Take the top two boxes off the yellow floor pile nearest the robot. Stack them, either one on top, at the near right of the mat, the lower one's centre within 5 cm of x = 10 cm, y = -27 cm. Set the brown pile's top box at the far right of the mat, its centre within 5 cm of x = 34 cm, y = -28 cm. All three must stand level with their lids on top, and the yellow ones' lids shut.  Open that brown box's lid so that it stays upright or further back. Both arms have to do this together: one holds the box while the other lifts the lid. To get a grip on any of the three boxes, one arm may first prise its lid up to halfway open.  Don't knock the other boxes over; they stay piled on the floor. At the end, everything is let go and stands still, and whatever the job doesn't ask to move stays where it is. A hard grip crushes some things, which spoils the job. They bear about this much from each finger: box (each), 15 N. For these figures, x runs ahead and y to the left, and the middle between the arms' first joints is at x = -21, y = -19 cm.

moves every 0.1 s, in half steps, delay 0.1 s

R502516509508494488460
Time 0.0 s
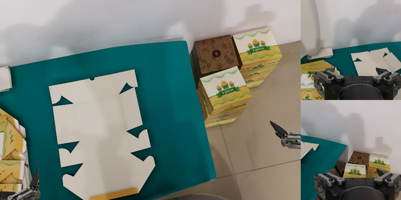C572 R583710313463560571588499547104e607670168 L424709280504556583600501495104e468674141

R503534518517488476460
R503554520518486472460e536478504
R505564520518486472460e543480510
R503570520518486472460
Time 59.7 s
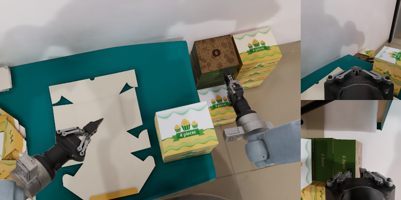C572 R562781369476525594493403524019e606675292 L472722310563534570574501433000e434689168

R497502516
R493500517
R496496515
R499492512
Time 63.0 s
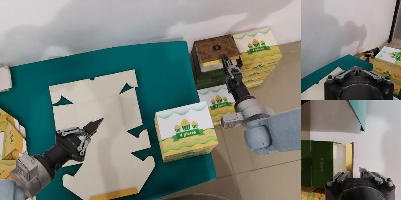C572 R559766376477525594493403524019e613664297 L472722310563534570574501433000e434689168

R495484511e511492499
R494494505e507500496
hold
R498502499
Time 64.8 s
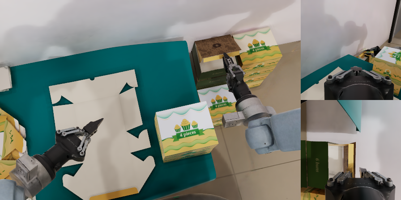C572 R560765374476524594494403523019e616663296 L472722310563534570574501433000e434689168

R517512484488510542500
R499500498478522585500
R507502498474528597500e538524448
R505502497474528599500e537530444
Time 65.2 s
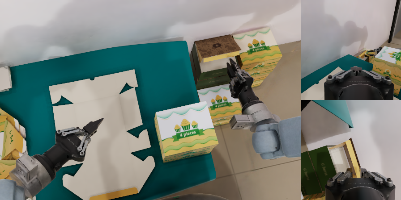C572 R563766372476525594533411532019e620665291 L472722310563534570574501433000e434689168

R509504496474530599500
R509500498474530597500
R503502497474528597500
R503500497476528599500e526536431
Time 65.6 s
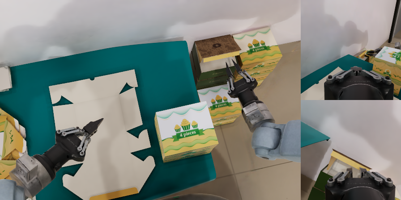C572 R564766372476526594588465532019e626669282 L472722310563534570574501433000e434689168

R508506500472518554500e536514440
R527516501466510511500
R522508510465504498500
R505504510466500501500
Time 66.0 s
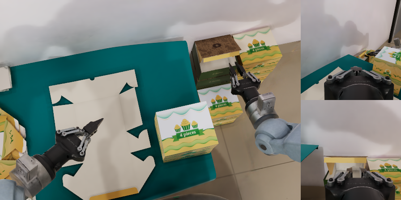C572 R568769372478540589597501523019e632669274 L472722310563534570574501433000e434689168

R508506509466500501500e523468498
R514506510467500499500e519472499
R514508510465502498500
R513508512465502498500
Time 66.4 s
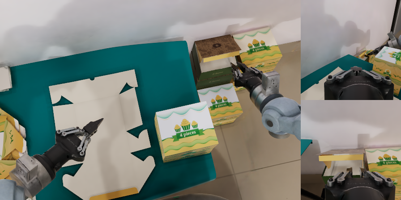C572 R570772373479562575597506522019e636662275 L472722310563534570574501433000e434689168

R510504515469502499500
R513504514476502497500
R516504511480500498500
R510506507482500499500
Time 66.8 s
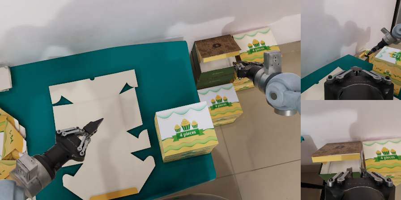C572 R572774375480577560598509520019e636659279 L472722310563534570574501433000e434689168

R512506510482502497500
R508508509482502499500
R505504510484502499500
R506502508492500500500
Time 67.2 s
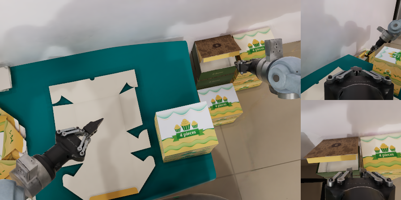C572 R574776376481585549598511518019e635658281 L472722310563534570574501433000e434689168

R500500506e497510495
Re500510494
R497504495
R497504495
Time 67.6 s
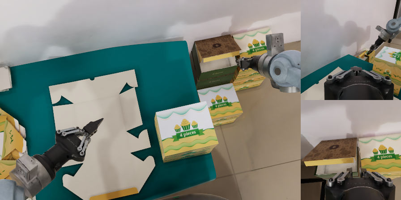C572 R575776377481586548598511518019e634658282 L472722310563534570574501433000e434689168

R497504495
R497502497
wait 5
R498514508
R496526515
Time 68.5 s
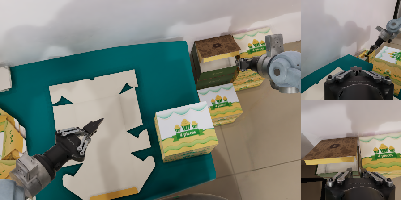C572 R574777377481586547598512518019e634659282 L472722310563534570574501433000e434689168

R499524512
R505522510
R504520509
R502520509
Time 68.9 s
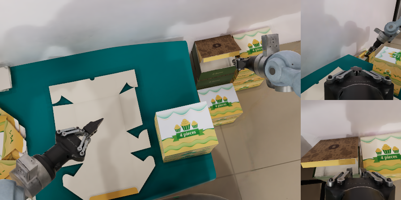C572 R573781379481586547598512518019e631661283 L472722310563534570574501433000e434689168

R502516507
R505514504
R504516501
R504520501
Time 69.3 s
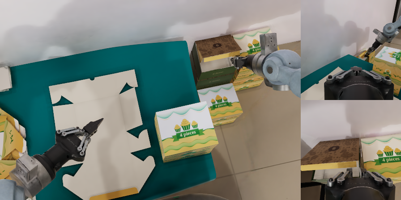C572 R572782381480586548598512518019e629663284 L472722310563534570574501433000e434689168

R502524501
R502528501
R502526499
R502526499
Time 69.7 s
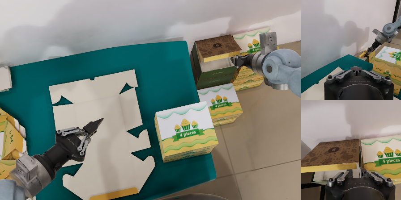C572 R572782382480585548598512518019e628663285 L472722310563534570574501433000e434689168

R503526497
R504526495
R505524489
R504524487
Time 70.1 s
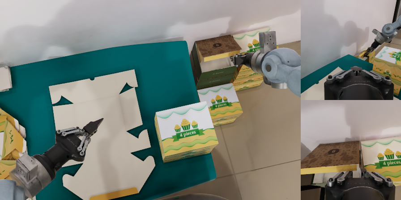C572 R572782384480585549598512518018e627664285 L472722310563534570574501433000e434689168

R504524487
R504524487
R504524487
R504524487
R504524487
R504522487
R504522485
R508522486497500497486
R510522486497500497486
R507522481495498496492
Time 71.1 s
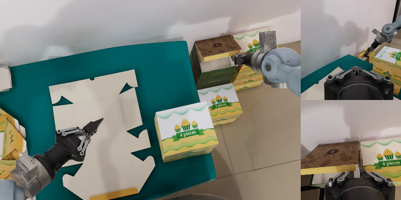C572 R573783384481585549598512517009e627664285 L472722310563534570574501433000e434689168

R502518480
R501510473
R503500470
R501476467
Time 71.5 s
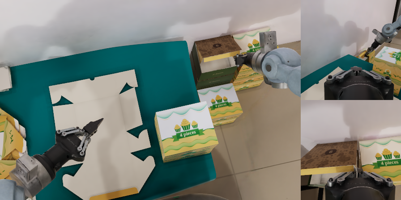C572 R573783383482586548598511518004e628663285 L472722310563534570574501433000e434689168

R500452471
R498424487
R492408493
R488404492
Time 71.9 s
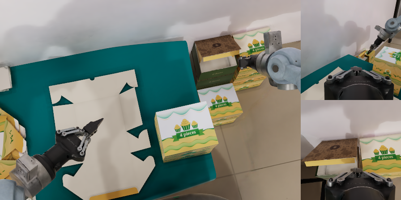C572 R574773378482587546598510518002e634657282 L472722310563534570574501433000e434689168

R490404491e534468475
R490406491e532470474
R491408489
R493416490
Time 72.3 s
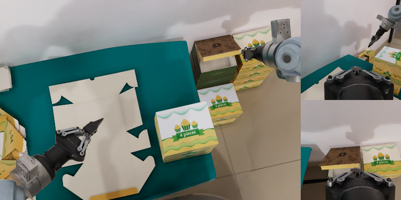C572 R573755375482587546598511518002e641651278 L472722310563534570574501433000e434689168

R493416496
R496448499
R498478501
hold
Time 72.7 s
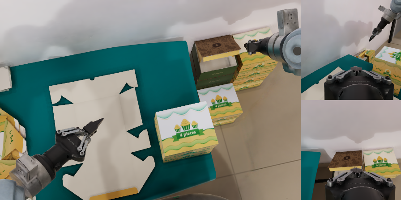C572 R571743374481586547598511518002e644646276 L472722310563534570574501433000e434689168

R504500501
R504500501
R504500501
hold
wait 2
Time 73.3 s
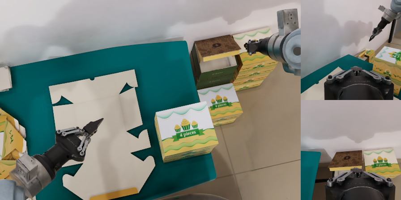C572 R571743374482586547598511518002e644646276 L472722310563534570574501433000e434689168

hold
R505524497500500500518
R511548497500500500518
R515572492500500500513
R513578491
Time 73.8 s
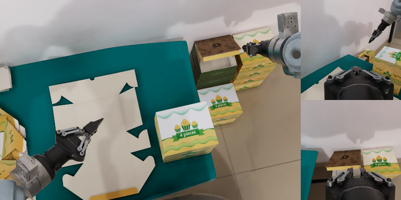C572 R573748374481586548598511518017e644647276 L472722310563534570574501433000e434689168

R511562491
R510560493
R509562498
R508562494
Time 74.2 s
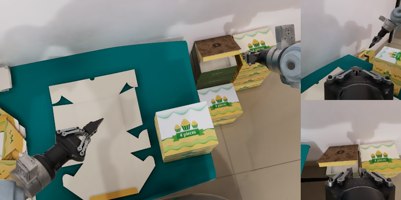C572 R575760374481586548598511519019e642651276 L472722310563534570574501433000e434689168

R504550499
R500540506
R496534505
R499528504
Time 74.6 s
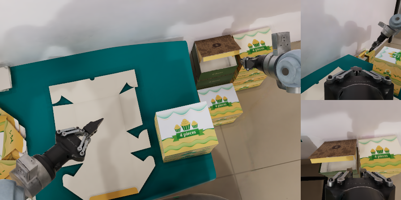C572 R576769374481586548598511518019e639655278 L472722310563534570574501433000e434689168

R497524503
R498518501
R496514501
R495514503
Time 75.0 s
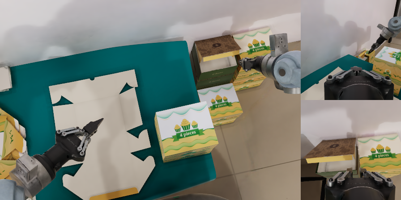C572 R576773375482586548598511518019e637657279 L472722310563534570574501433000e434689168

R493516502
R493516502
R495512503
R496508501
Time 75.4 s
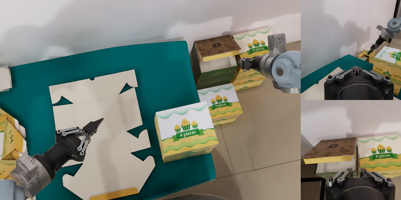C572 R576775377482586548598511518019e636659280 L472722310563534570574501433000e434689168

R496504499
R494504498
R494502498
R495502496
R497502497
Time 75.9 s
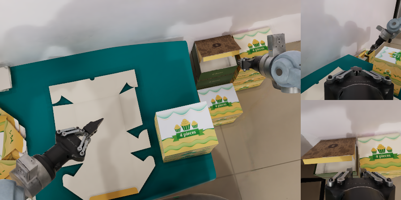C572 R576776377482586548598511518019e635659280 L472722310563534570574501433000e434689168

R497502497
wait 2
R494514507
R490526514
R495524511
R503518511
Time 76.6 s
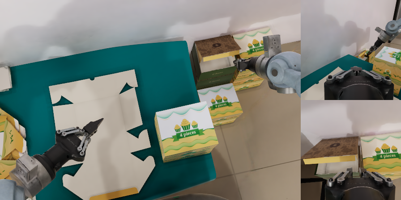C572 R573779378481586547598511519019e633661281 L472722310563534570574501433000e434689168

R502518513
R499518512
R501514511
R505510510
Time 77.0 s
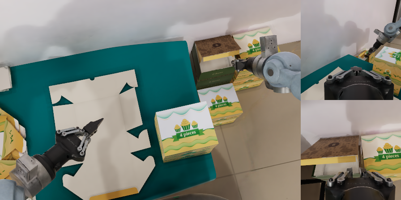C572 R573782379481586547598511519019e630664282 L472722310563534570574501433000e434689168

R504512509
R502510509
R501510511
R499508510
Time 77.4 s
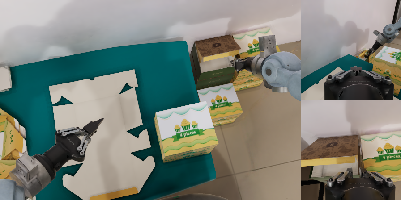C572 R573785380481586547598511519019e628665283 L472722310563534570574501433000e434689168

R502504507
R503498505
R503498505
R503498505
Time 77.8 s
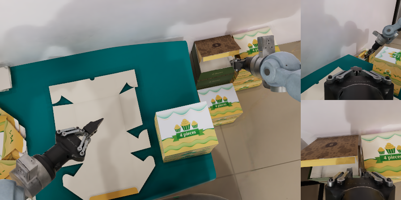C572 R572786381481586547598511518019e627666284 L472722310563534570574501433000e434689168

R503498503
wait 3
R505498504500502500486
R508500502500502500486
R508500502500500500491
R506500502
